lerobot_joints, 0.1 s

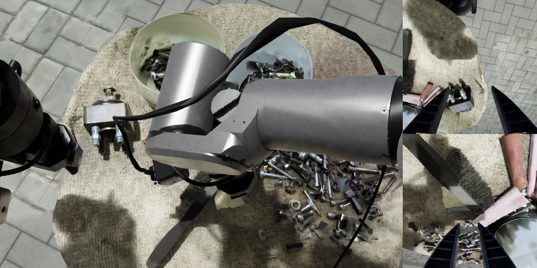R joints -113 -23 101 -89 83 -76 61, 352 -24 56, 11 -24 -97, 90 44 -1, 29. L joints -104 94 -92 -132 -77 -74 31, 273 250 144, 0 0 -100, -1 100 0, 69. Camera 134 -5 767, 34 8 -94, 22 -98 0
{"right_j1.pos": -112.6, "right_j2.pos": -23.4, "right_j3.pos": 100.9, "right_j4.pos": -88.6, "right_j5.pos": 82.8, "right_j6.pos": -75.6, "right_j7.pos": 61.4, "right_grip.pos": 29, "left_j1.pos": -103.7, "left_j2.pos": 93.6, "left_j3.pos": -92.2, "left_j4.pos": -131.8, "left_j5.pos": -77.3, "left_j6.pos": -73.9, "left_j7.pos": 31.3, "left_grip.pos": 68}

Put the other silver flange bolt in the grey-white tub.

{"right_j1.pos": -115.4, "right_j2.pos": -27.9, "right_j3.pos": 98.5, "right_j4.pos": -92.6, "right_j5.pos": 81.1, "right_j6.pos": -76.4, "right_j7.pos": 61.3, "right_grip.pos": 0, "left_j1.pos": -103.7, "left_j2.pos": 93.6, "left_j3.pos": -92.2, "left_j4.pos": -131.8, "left_j5.pos": -77.3, "left_j6.pos": -73.9, "left_j7.pos": 31.3, "left_grip.pos": 69}
